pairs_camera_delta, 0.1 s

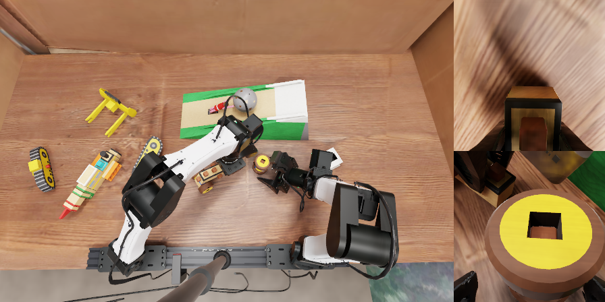R 127 61 846, -77 -20 60, 45 -83 31, 70. L -4 49 845, -10 39 92, 53 80 -28, 31. Camera 850, 0 -33 -95

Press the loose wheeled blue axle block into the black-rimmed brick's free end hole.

R: position x=+2 y=-7 z=-1 rotation rx=+1.4 ry=+0.5 rz=-0.6 grip=+1 | L: position x=+0 y=+0 z=+0 grip=-31
